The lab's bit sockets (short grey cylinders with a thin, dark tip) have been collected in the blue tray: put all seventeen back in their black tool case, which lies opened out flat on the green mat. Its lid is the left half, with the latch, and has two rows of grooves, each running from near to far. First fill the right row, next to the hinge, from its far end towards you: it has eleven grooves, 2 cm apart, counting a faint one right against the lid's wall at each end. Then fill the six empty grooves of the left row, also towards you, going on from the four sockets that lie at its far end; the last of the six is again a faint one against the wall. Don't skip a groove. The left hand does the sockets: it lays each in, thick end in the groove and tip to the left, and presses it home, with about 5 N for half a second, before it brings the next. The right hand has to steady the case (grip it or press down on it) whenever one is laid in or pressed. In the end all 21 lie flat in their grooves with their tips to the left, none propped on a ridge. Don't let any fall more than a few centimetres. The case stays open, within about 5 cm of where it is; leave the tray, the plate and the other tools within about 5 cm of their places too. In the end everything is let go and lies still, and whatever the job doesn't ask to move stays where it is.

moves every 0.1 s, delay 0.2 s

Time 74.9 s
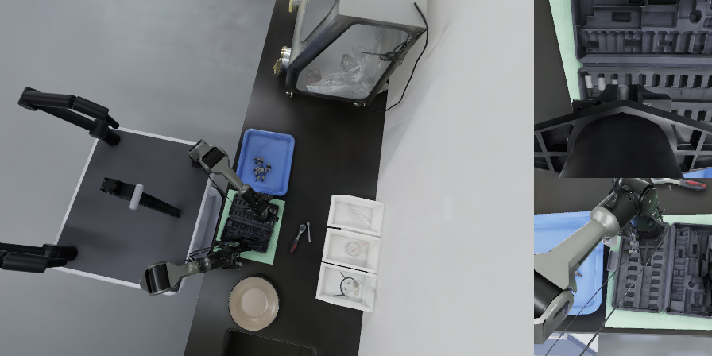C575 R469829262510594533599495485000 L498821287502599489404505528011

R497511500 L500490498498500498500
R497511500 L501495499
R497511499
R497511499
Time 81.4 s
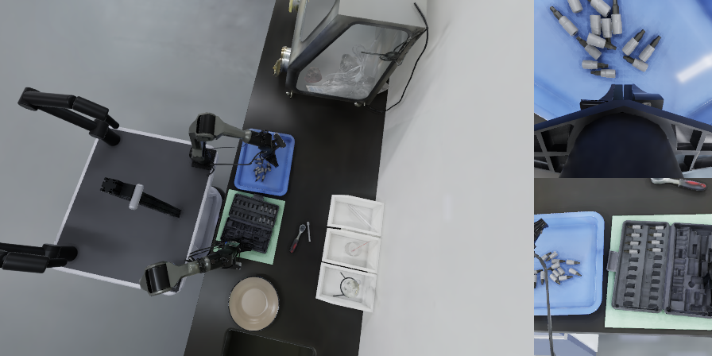C575 R469829262510594533599495485000 L507825364510600502446504584000

R497511499 L496502499498499503500
R497511500 L496502498498498504500
R497511500 L496502499499499503500
R497511499 L497501500
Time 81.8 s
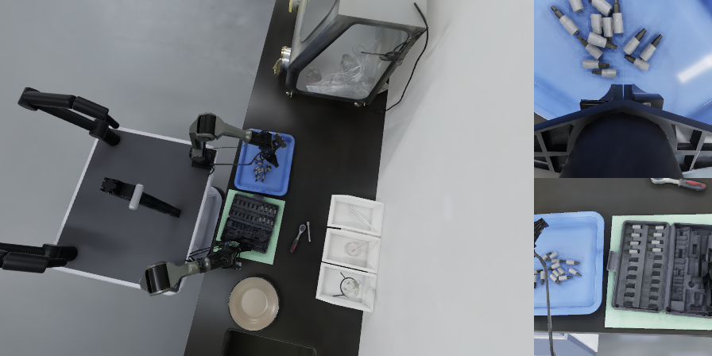C575 R469829262510594533599495485000 L507826364509600501446504584000

R497511499
R497511500
R497511499
R497511499 L498508500500499503500
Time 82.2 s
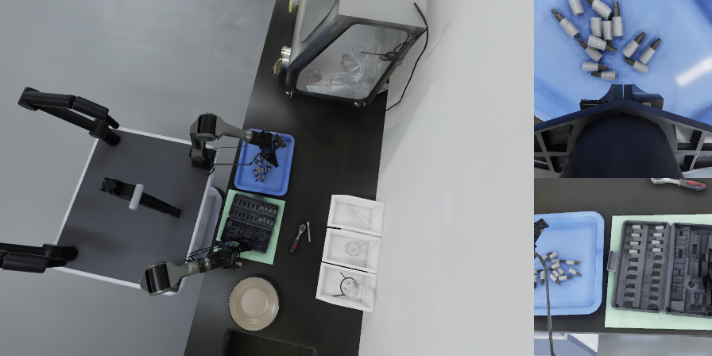C575 R469829262510594533599495484000 L507826364507600501446503584000

R497511500 L496515500500499505500
R497511499 L495518500500500506500
R497511499 L495517500500500506500
R497511500 L496511500500500504500
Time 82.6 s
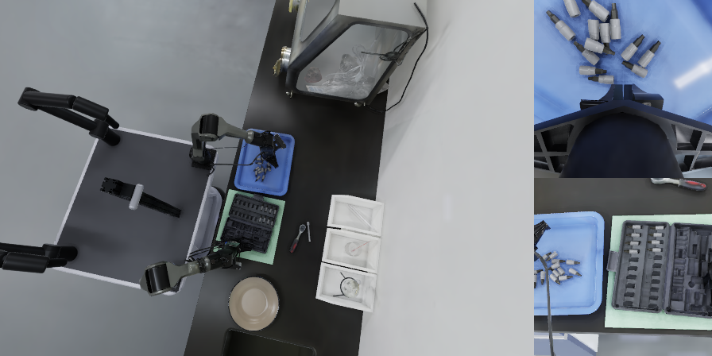C575 R469829262510594533599495484000 L506829364503600501446501584000

R497511500 L496512500500500504500
R497511499 L494511499500500503500
R497511499 L493509498
R497511499 L488510495500500503500
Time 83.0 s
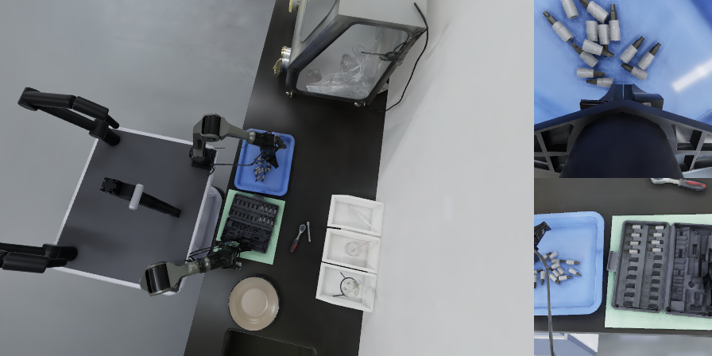C575 R469829262510594533599495484000 L506830364502600500445500584000

R497511500 L483511493500500503500
R497511499 L478512491500499504500
R497511499 L475512488500500505500
R497511500 L472513486500500506500
R497511499 L470513485500501506500
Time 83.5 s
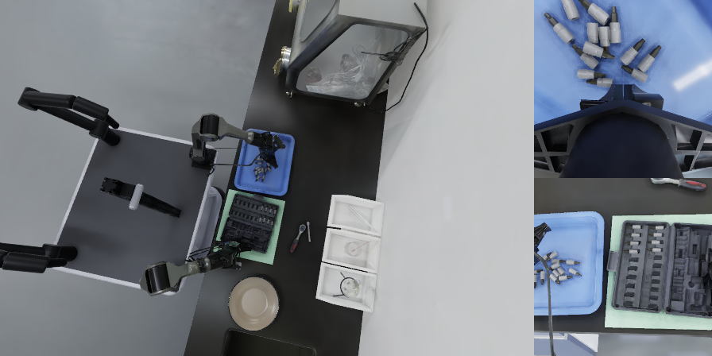C575 R469829262510594533599495484000 L504829363504600500444502583000

R497511499 L470514486500501506500
R497511500 L469514486500501506500
R497511499 L469514487501500507500
R497511499 L470514487501500507500
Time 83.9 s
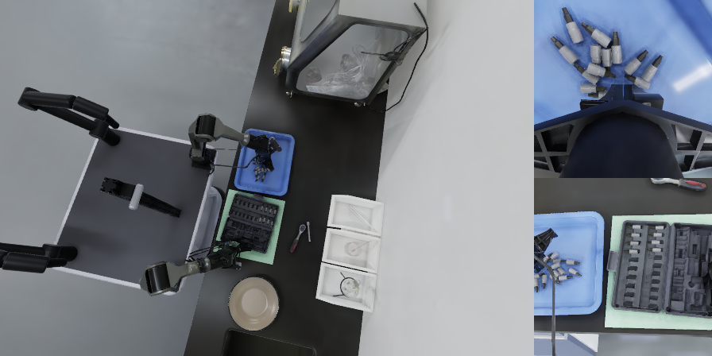C575 R469829262510594533599495484000 L499830359503600500445502583000

R497511499 L476512491501500505500
R497511500 L479512493501501505500
R497511500 L484511496501500504500
R497511499 L486512498501500504500
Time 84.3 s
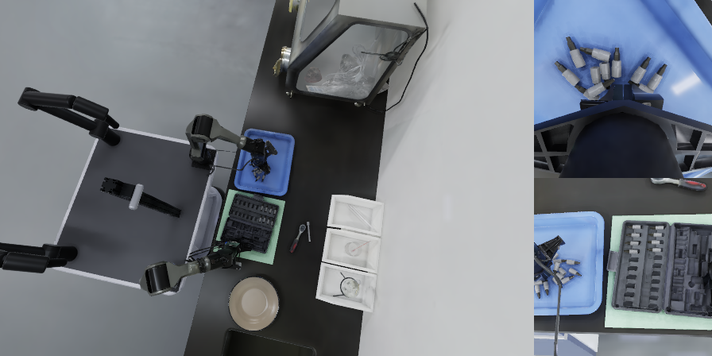C575 R469829262510594533599495484000 L495830356502600500445501583000

R497511499 L488500499500500503500
R497511499 L490488498500500502500
R497511500 L495473518500493494500
R497511499 L502458538500486485500
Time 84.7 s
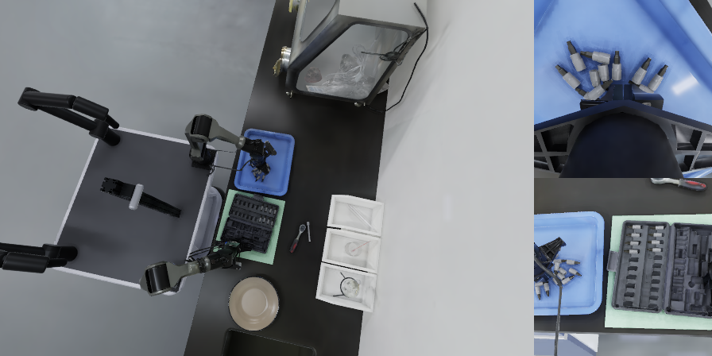C575 R469829262510594533599495484000 L493830356501600500445500583000

R497511499 L508468554501480485500
R497511500 L510484559502479489500
R497511499 L506498539501486495500
R497511499 L504501520502494497500
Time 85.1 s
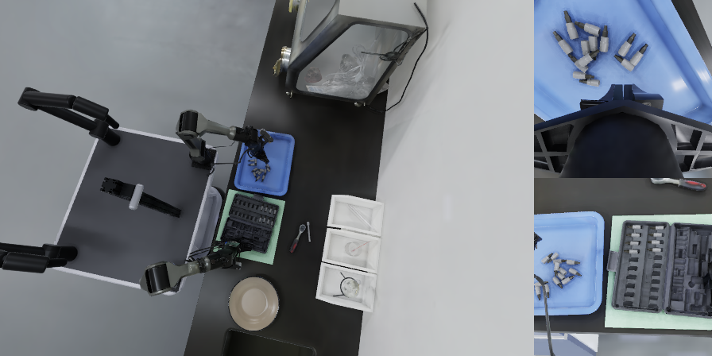C575 R469829262510594533599495484000 L495819369514599501430509571000

R497511500 L504501507
R497511499 L504501503
R497511499 L504501503
R497511499 L503501503
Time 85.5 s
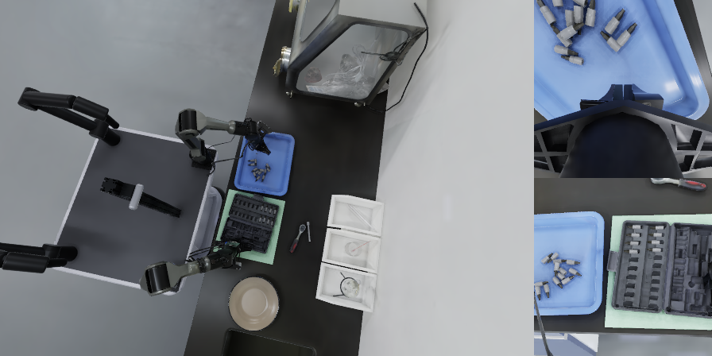C575 R469829262510594533599495484000 L495819374514599502426510567000

R497511499 L503501502
R497511499 L502501501
R497511499
R497511499
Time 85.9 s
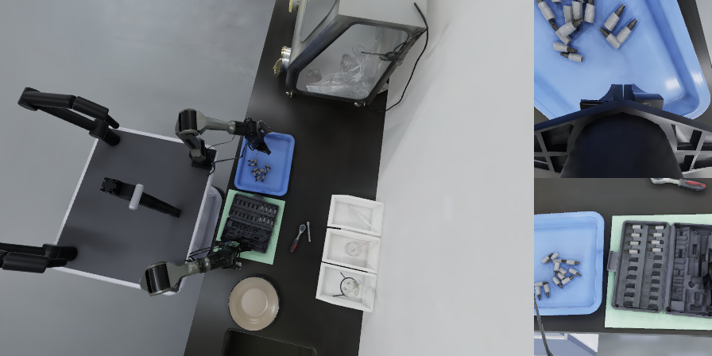C575 R469829262510594533599495484000 L496819375516599503426510567000

R497511499
R497511500
R497511500 L500500498500504500500
R497511499 L500499496501509500500
R497511499 L502499490504524500500
R497511500 L503499485506537501500
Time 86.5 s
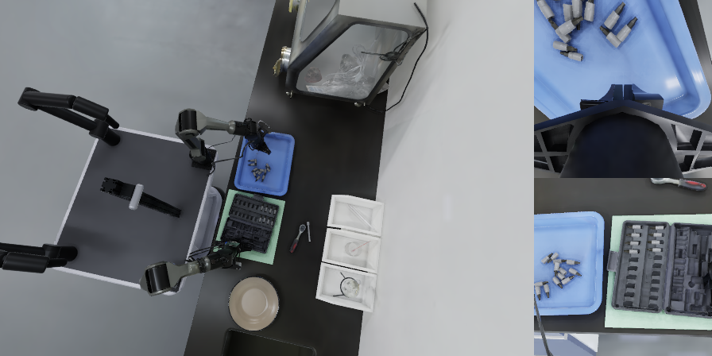C575 R469829262510594533599495484000 L496819375516599503427510568000

R497511500 L504499480508550501500
R497511499 L505499477509557501500
R497511499 L506502476509561502500
R497511500 L507505475509562503500
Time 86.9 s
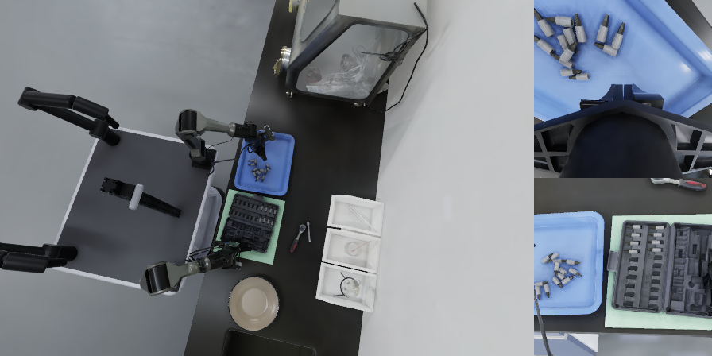C575 R469829262510594533599495484000 L496819370516599502461504592000

R497511499 L506509475508562504500
R497511499 L505511475508562505500
R497511500 L505511476506557505500
R497511500 L504511477505552505500
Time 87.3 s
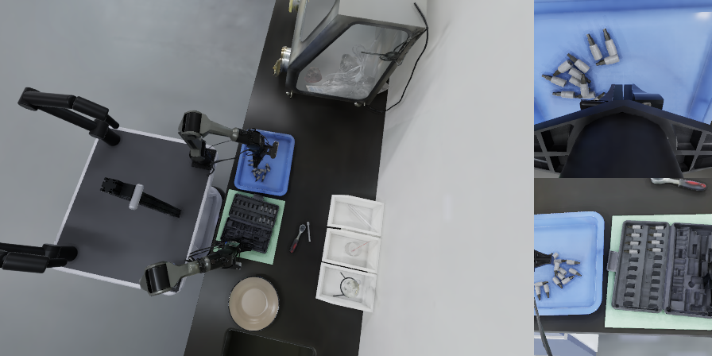C575 R469829262510594533599495484000 L498822363514599501529495595000

R497511499 L502508483503537504500
R497511499 L500505488501525504500
R497511500 L499501492500512503500
R497511500 L499499495499505502500
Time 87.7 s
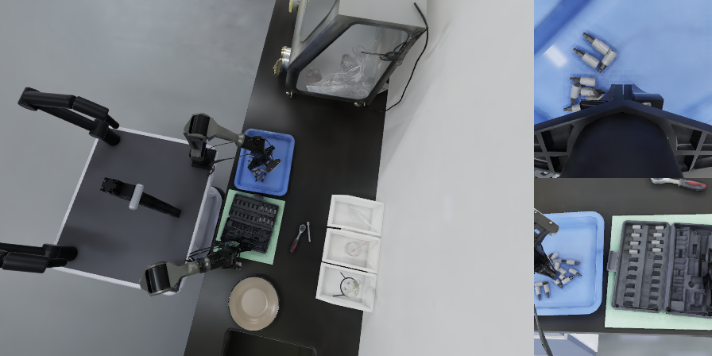C575 R469829262510594533599495484000 L500826357509600500575493566000

R497511499 L498498495
R497511499 L498497496
R497511499 L498497496
R497511500 L498497496
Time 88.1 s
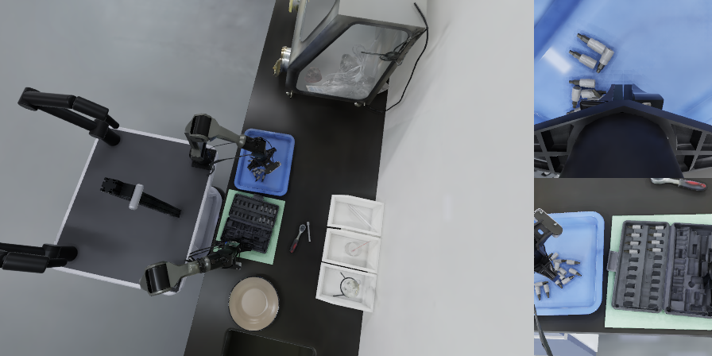C575 R469829262510594533599495484000 L500827357509600500579493561000

R497511499 L498498497
R497511499 L498499497
R497511499 L499499498
R497511500
R497511500
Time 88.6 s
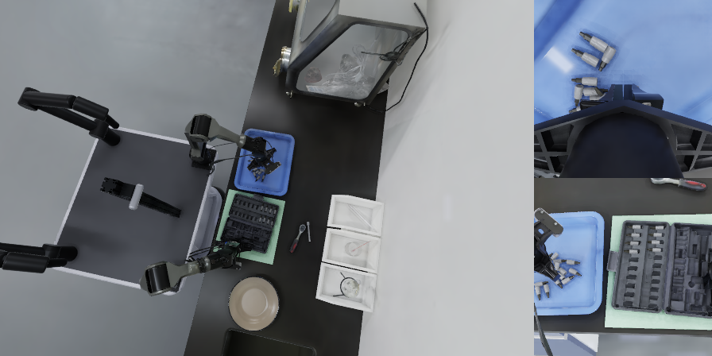C575 R469829262510594533599495484000 L500826356508600499579494561000

R497511499
R497511499
R497511500 L498507501501500502500
R497511500 L496514502501500505500
R497511499 L495518502501500507500
R497511499 L495518502501501507500
R497511499 L496513501501500505500
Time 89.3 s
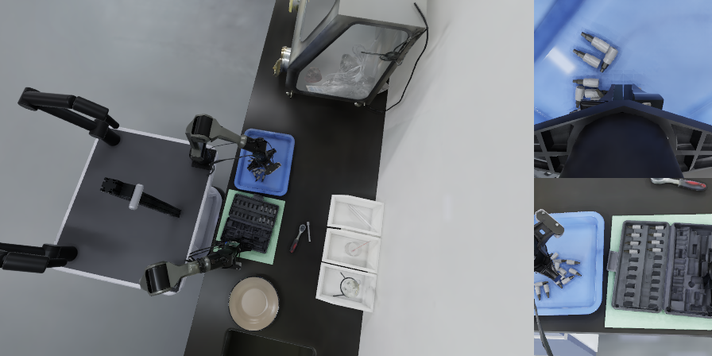C575 R469829262510594533599495484000 L499829356504600500579497561000

R497511499 L497508501501500503500
R497511499 L499503500
R497511499 L502500498
R497511499 L505499494500500500500
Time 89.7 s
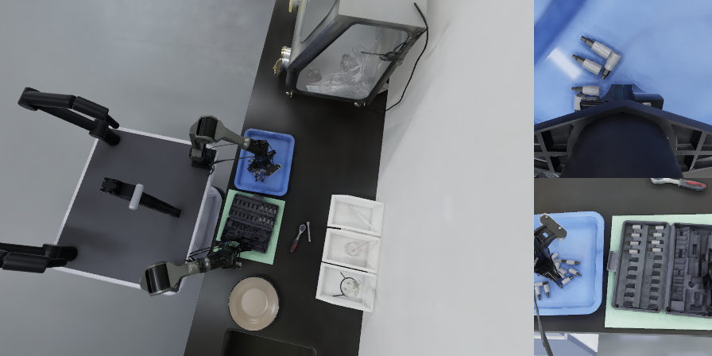C575 R469829262510594533599495484000 L498832356500600500580500560000

R497511500 L506499491
R497511499 L507499488
R497511499 L508499487
R497511500 L508499486
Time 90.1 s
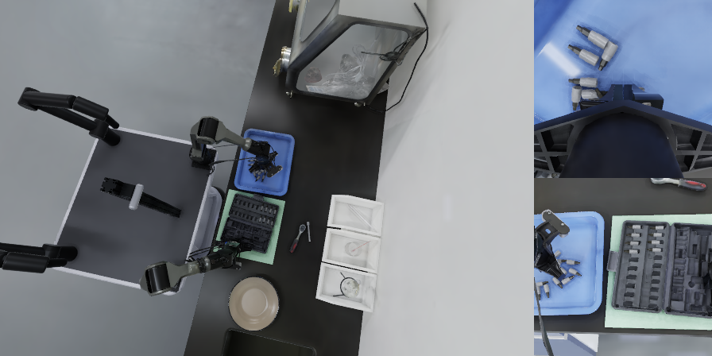C575 R469829262510594533599495484000 L501831354501600500581499559000

R497511500 L509499486500499500500
R497511499 L508499486
R497511499 L509498487
R497511499 L508498487
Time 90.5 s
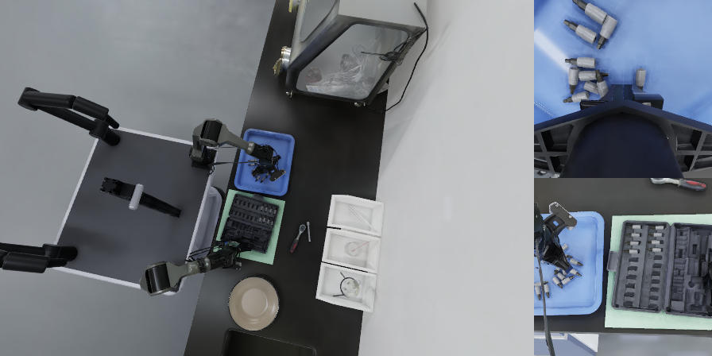C575 R469829262510594533599495484000 L505831348502600500581499559000

R497511499 L508498488500498500500
R497511500 L506498491
R497511500 L504498494
R497511499 L501498497
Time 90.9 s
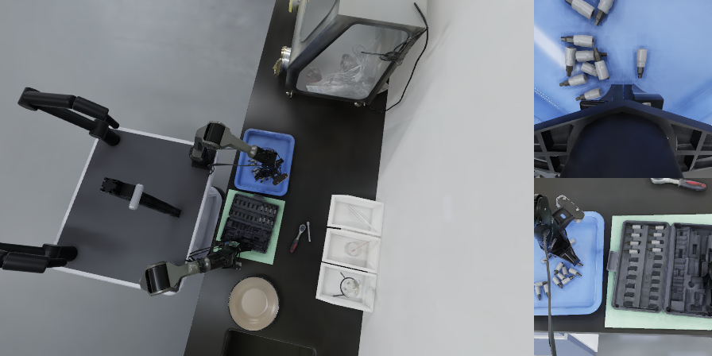C575 R469829262510594533599495484000 L508831344502600500581499559000

R497511499 L499498500
R497511499 L498493501
R497511499 L497487501500499501500
R497511500 L504471531499489495500
